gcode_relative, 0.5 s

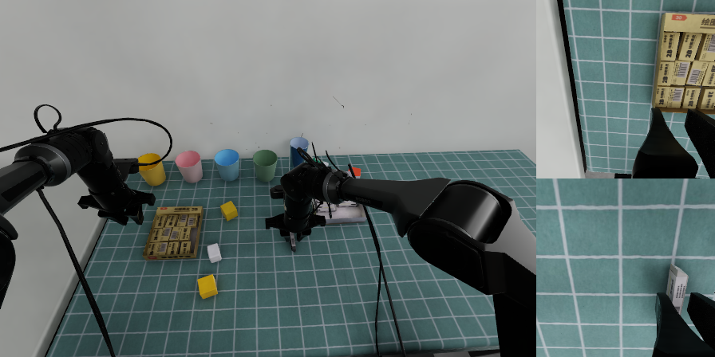R 332 -30 25, 0 0 -100, 2 -100 0, 24. L 336 352 122, 1 1 -100, 4 -100 -1, 28. Camera 25 49 603, 66 -3 -75, -3 -100 1

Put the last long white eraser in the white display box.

T1 G91 G1 X0.1 Y0.1 Z-0.4 A0.0 B0.0 C0.0 S22.8
T2 G91 G1 X0.0 Y0.0 Z0.0 A0.0 B0.0 C0.0 S27.5
